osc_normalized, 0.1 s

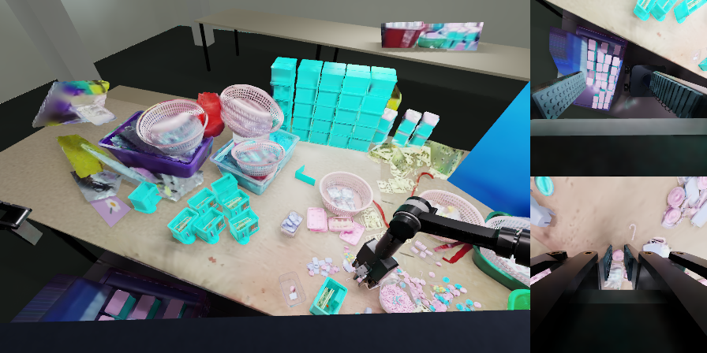R 391 -340 16, 0 0 -100, 91 42 0, 17. L 322 455 461, 1 -2 -100, 1 -100 2, 84. Base. Camera 108 -3 845, 69 -2 -72, -2 -100 0

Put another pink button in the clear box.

[-0.015, 0.018, 0.008, 0.000, 0.000, 0.000, 0.66, 0.000, 0.000, 0.000, 0.000, 0.000, 0.000, -1.00, 0.000, 0.000, 0.000]
